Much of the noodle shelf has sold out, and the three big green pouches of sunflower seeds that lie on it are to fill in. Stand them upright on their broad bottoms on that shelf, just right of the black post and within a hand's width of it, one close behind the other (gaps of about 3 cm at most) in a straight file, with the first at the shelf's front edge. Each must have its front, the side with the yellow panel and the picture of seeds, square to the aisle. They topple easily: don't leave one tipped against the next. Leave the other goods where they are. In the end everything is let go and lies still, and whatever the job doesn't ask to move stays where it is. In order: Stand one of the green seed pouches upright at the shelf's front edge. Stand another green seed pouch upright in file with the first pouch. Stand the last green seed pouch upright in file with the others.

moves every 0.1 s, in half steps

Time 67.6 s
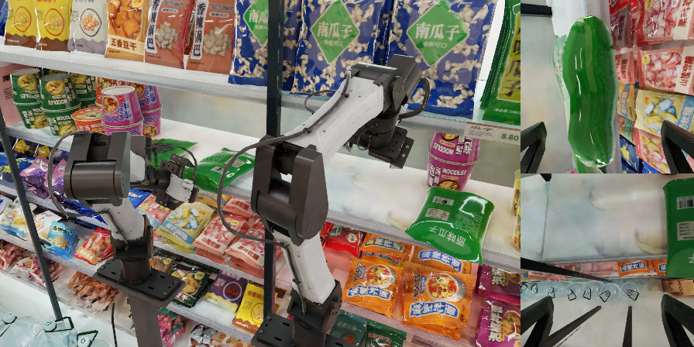C528 R560599450512578562588520457091 L451646505554547570471588463097

hold
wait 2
L506498508502510495500
L512492519505522491500
L520490531513526485500
L529490537521528482500
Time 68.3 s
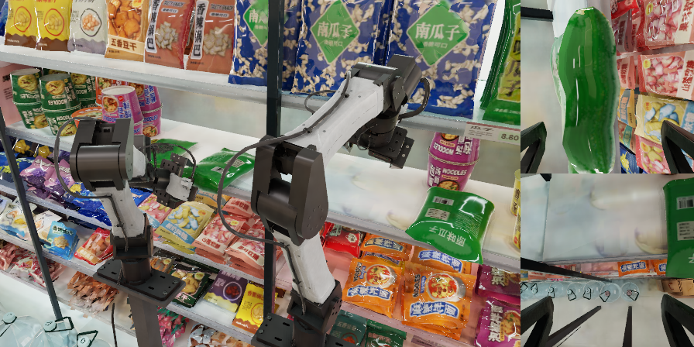C528 R560599450512578562588520457091 L452648509560546566473589462097

L536488532525522483500
L536484532528516484500
L534484529528510484500
L535490520523508483500
L527492512518506486500
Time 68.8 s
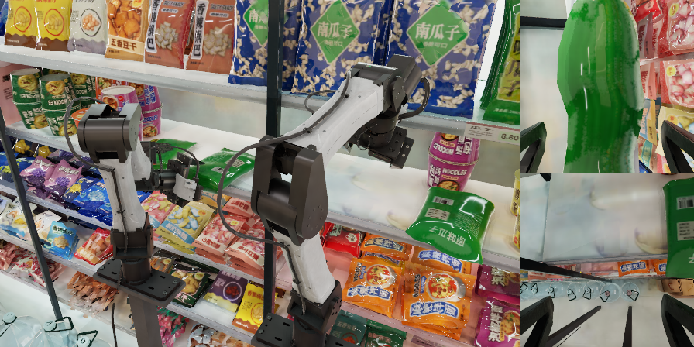C528 R560599450512578562588520457091 L456649515567534566478594473097

L522490510515504489500
L518494507513504490500
L517504504509504492500
L515512500507502491500
L515512500508502492500
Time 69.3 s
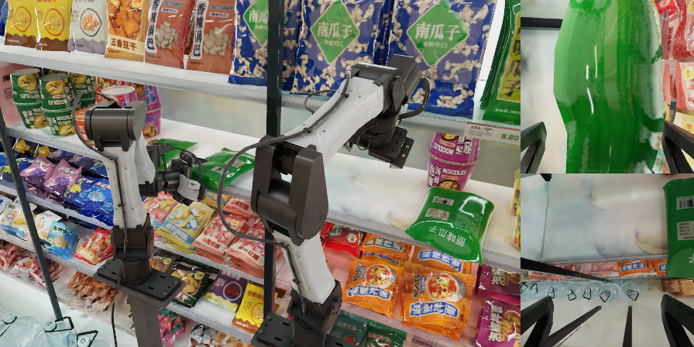C528 R560599450512578562588520457091 L459649519569526568483597480097

L514508496506502493500
L508502494505502496500
L503500492
L502504490
L503510488
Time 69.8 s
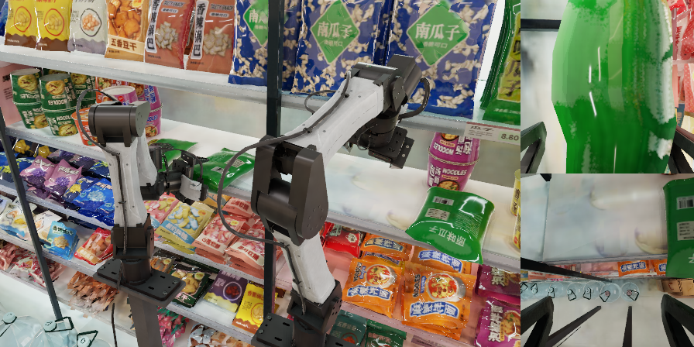C528 R560599450512578562588520457091 L460648520570522568485598484097

L503512488
L504512489
L503508492
L503504497
hold
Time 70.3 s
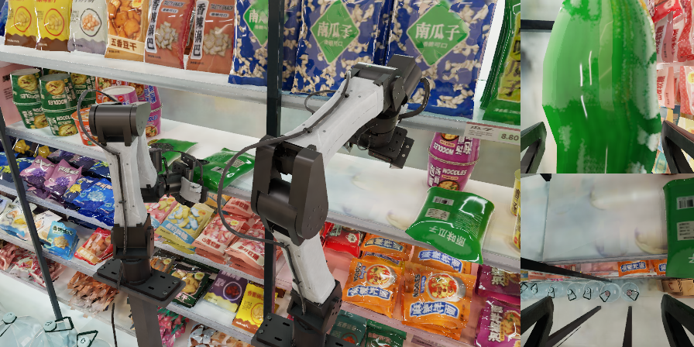C528 R560599450512578562588520457091 L460649519570522568486597483097

hold
hold
L502500499500500500460
L502500499500500500460
L500500500500500500460
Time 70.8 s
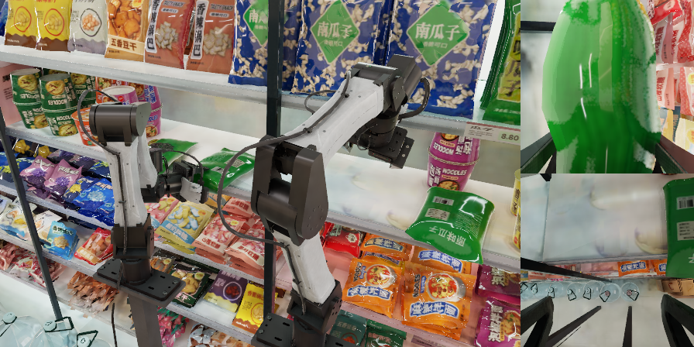C528 R560599450512578562588520457091 L461649518570522568486597483058

L498500501500500500460
L497504499498500501460
L497502499498500501460
L499502498498500501460
L499502498498500501460
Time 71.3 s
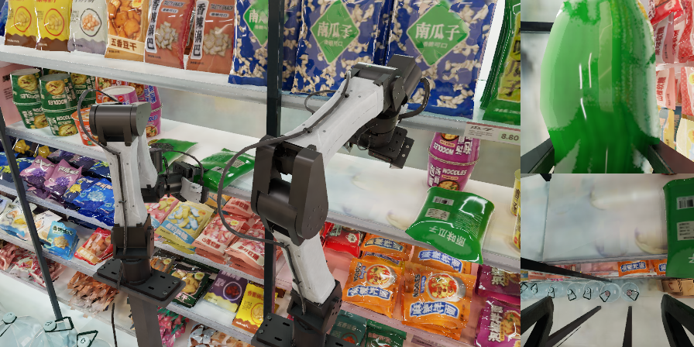C528 R560599450512578562588520457091 L461649518570522568486598483048

L500482500
L501460502
L502426506
L501394513
L501408517
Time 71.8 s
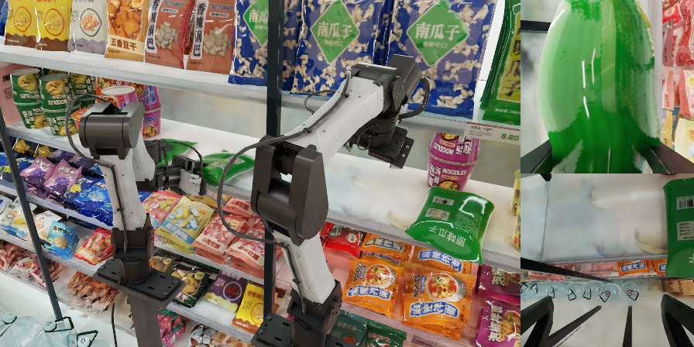C528 R560599450512578562588520457091 L461643517570526566485596477047

L501432517511500500490
L503452516515500500490
L501452517518500501490
L502444521524500500490
L502444521524500500490
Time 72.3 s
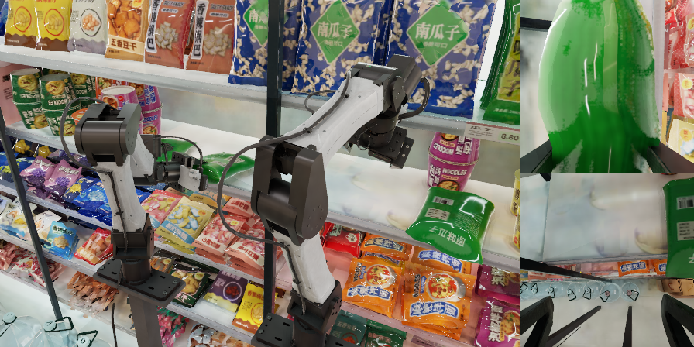C528 R560599450512578562588520457091 L461642517570530565486595472046

L502444521524500500490
L502446519524500500490
L500452515522502499490
L502462510517502499490
L501476506513502499490
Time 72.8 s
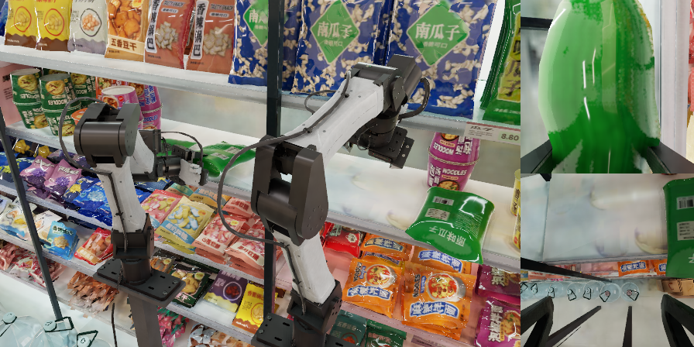C528 R560599450512578562588520457091 L461637519570525568486597480046

L501486502508502499490
L502494499
hold
L501504497
L500506496
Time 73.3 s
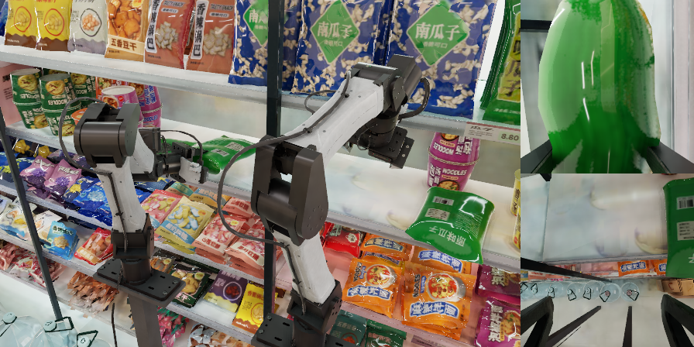C528 R560599450512578562588520457091 L461634520570522568486598484046

L501508497
L499508498
L499508498
L499508498
L501508497
L499508498
R494496507510500502500 L495496485486496502490
R489492514518500505500 L494484470475494502490
R484488518527500506500 L492470456466494502490
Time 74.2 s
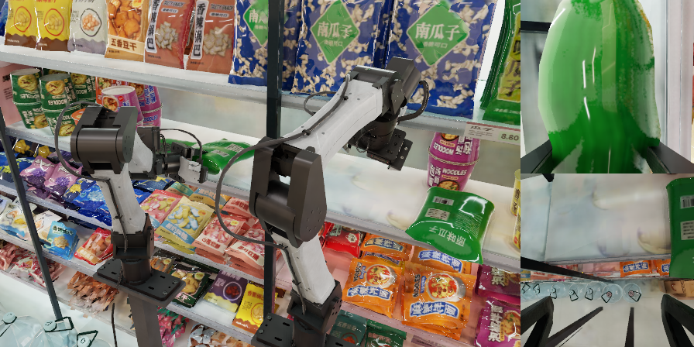C528 R558600451511576564588522458091 L461633517570525567486597479046

R484480522534500507500 L489460455461492502490
R484474524536500508500 L488468446453490503490
R486470528536500508500 L487482436445488504490
R485468531538498507500 L484490424439486505490
R486470528538498507500 L484490413434486505490
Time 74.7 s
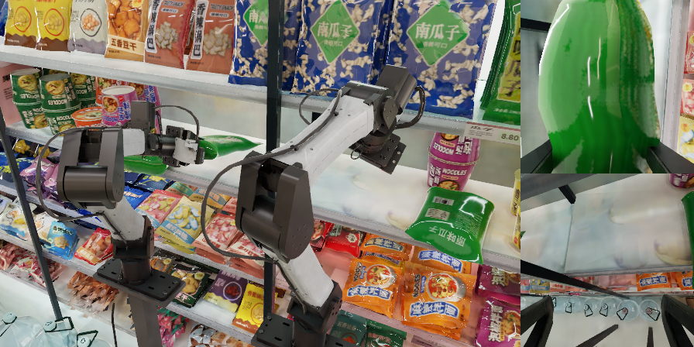C528 R555598453508564576587534463091 L460620508567537564486591462046

R490474522529498507500 L486502432447490503490
R492470521528498505500 L487502425447490503490
R493470523528498505500 L487502416447490503490
R493476518527498506500 L487496420451490504490
R492474517527498506500 L488484412454492505490
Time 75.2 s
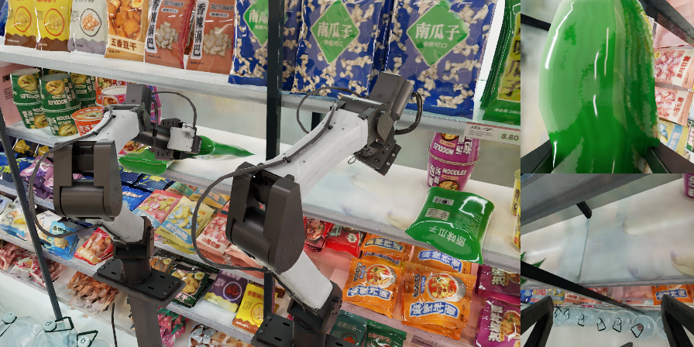C528 R553596455505554584585542468091 L458616497564551558487581443046

R492470517528498505500 L489486404450492504490
R492472517526498504500 L489494409450492504490
R491470515528498505500 L493500398444492502490
R491466515531498506500 L495506389437494501490
R489466516536496508500 L509506380430500495490
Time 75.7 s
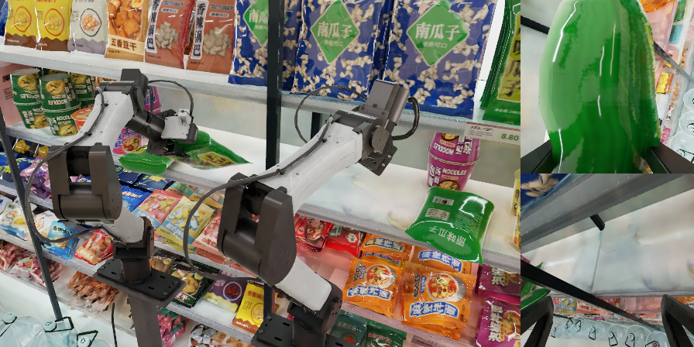C528 R551594457502541591583550476091 L457609483560565547488566426046

R489460516538496507500 L525506378428504490490
R489458514538496507500 L547502388430510478490
R490452513538494507500 L562496397433512470490
R490450511540494507500 L572478414439510459490
R491452508538494507500 L577460427446508451490
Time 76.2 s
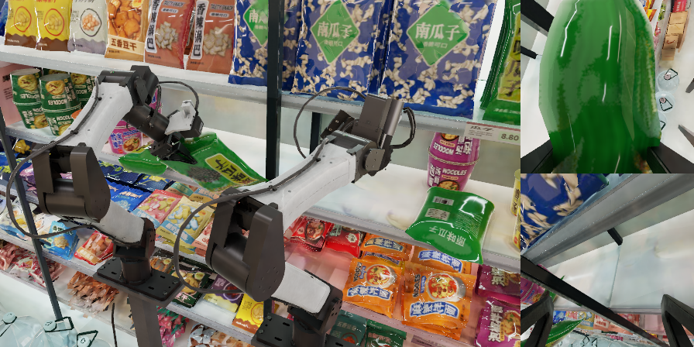C528 R549591458498523597580559487091 L465607469569568525490544411046

R489452505538494507500 L578446438450506445490
R488450503539494505500 L576438445456506443490
R489448500539494505500 L571434452459504441490
R488448497539494505500 L564436452461506441490
R489446494539494505500 L555436461459506441490
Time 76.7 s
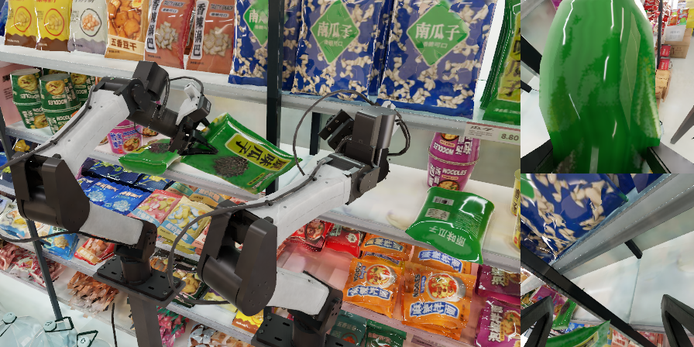C528 R547587459495504600576565501091 L478596462588546515500530405046

R488446492539492505500 L549432468462508442490
R486446489539492505500 L542424475465508443490
R487446486537492506500 L535420480469508444490
R486446482537492506500 L526416484471508443490
R484446479539492505500 L521416489473508444490
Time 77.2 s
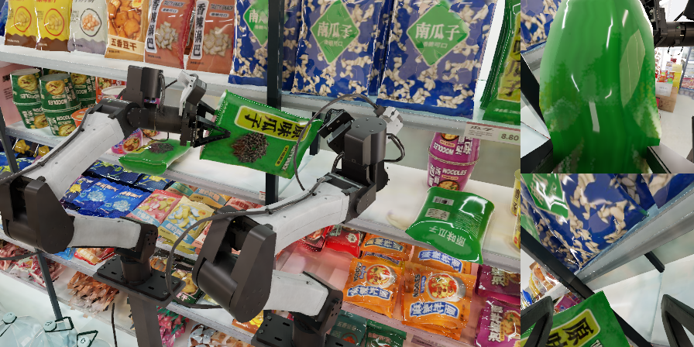C528 R545582457491485598571568517091 L484585459598515509507512401046

R483448477539492505500 L514414492476506445490
R481450476537492506500 L507412495479504446490
R480448474537492506500 L498414505479500446490
R479448472538492507500 L491414510479498446490
R474452474536490508500 L489416516476498445490
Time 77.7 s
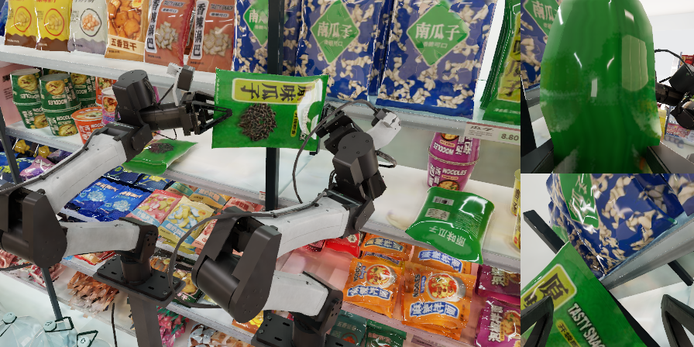C528 R541577454485467593566567534091 L486573457599485503503497400046

R470452476535488511500 L485418522475496443490
R448454486532480512500 L488426527472496445490
R436458497526474515500 L491434534467496444490
R425464504521470517500 L493444540463498444490
R430470504515472520500 L493452544458500444490
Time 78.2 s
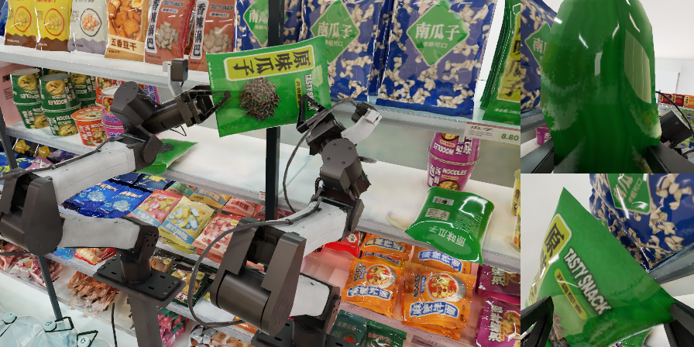C528 R526571452469453582553563556091 L486564456592461497490485402046

R463480505510484518500 L489462544466494456490
R473484503507488517500 L486464548466492456490
R475486502505490517500 L484466548466490458490
R466488502505486517500 L486470548465492461490
R479490502504492514500 L485474546470488467490
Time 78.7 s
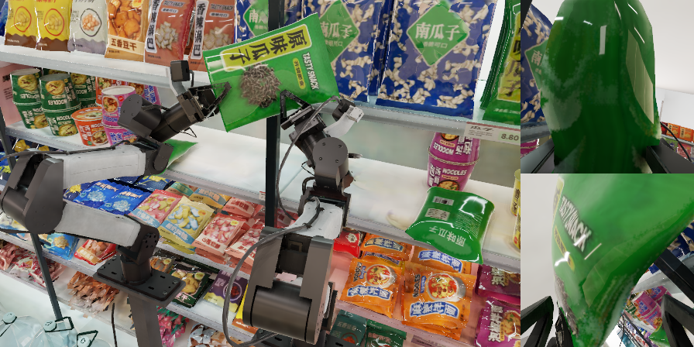C528 R516569452460448575540564566091 L487561457584446496480475405046

R490492502503496512500 L488482553470486472490
R490492502501496513500 L492488558469486474490
R486492502501494513500 L495492559468488477490
R487494501501494513500 L494492557469488479490
R493494503500498511500 L493494553472488480490
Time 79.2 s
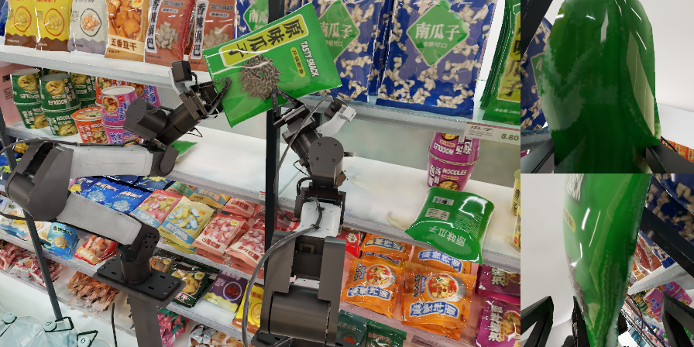C528 R512568451457446572534565568091 L487560460579439499476470408046

R494494502500498511500 L492494552472488481490
R493496503500498511500 L494496553472488481490
R493496503500498511500 L494498553472488481490
R499496503501500508500 L496500550474488485490
R504498505501502506500 L495502548476486489490
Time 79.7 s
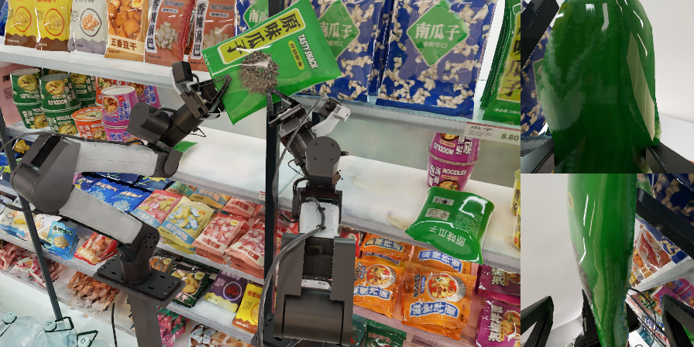C528 R509567450455444570528565570091 L487559461576435500473468409046

R509498507501504506500 L496500545478486490490
R509500507501504506500 L495502544479486492490
R509500507499504507500 L498502545479486492490
R509500505499504507500 L497504543480486494490
R507500506498504505500 L499502538482488495490
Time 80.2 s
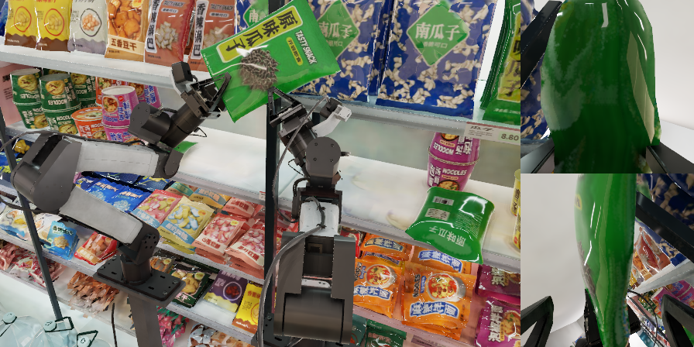C528 R509567451457443570528565570091 L486559464574433505474464410046

R503500503 L498502529485490496490
L498500520490494498490
L498500510495496498490
hold
hold
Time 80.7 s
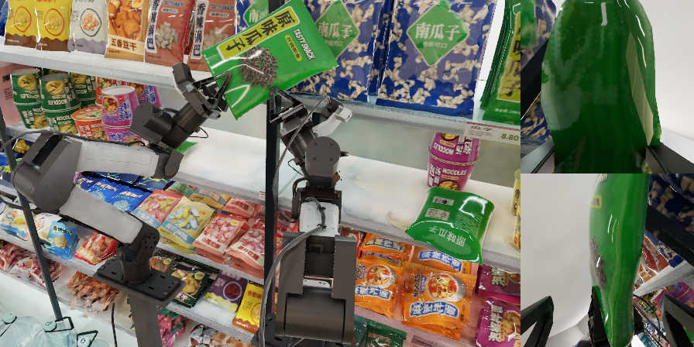C528 R510567451458443571528567569091 L486559468572432514478458412046

L499498494
L499498492
L499498492
L499498492
L499498492
L499498492
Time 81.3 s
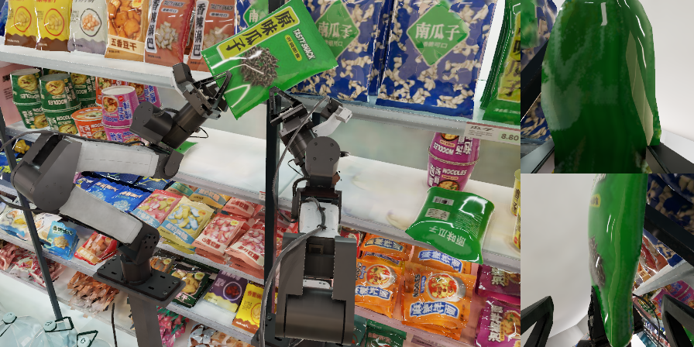C528 R510567451458444571528567569091 L486559468572432514478458412046

L499498494
L499498494
L499496494
L498498496
L498498496
